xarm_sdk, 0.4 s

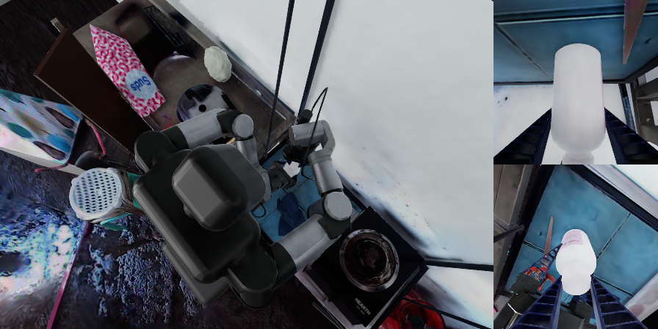R 405 -34 151, 0 0 -100, 54 -84 0, 37. L 401 -34 86, 76 -4 -65, 5 100 0, 68. Camera 37 -144 1196, 20 22 -95, 75 -66 0
right.set_servo_cartesian([404.6, -34.0, 151.5, 179.9, 0.0, 32.4])
right.set_gripper_position(306)
left.set_servo_cartesian([400.9, -33.7, 85.7, 179.9, 49.1, 177.2])
left.set_gripper_position(560)

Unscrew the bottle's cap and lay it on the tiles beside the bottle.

right.set_servo_cartesian([404.6, -33.9, 157.7, 179.9, 0.1, 46.3])
right.set_gripper_position(0)
left.set_servo_cartesian([400.9, -33.7, 85.6, 180.0, 49.1, 177.1])
left.set_gripper_position(227)
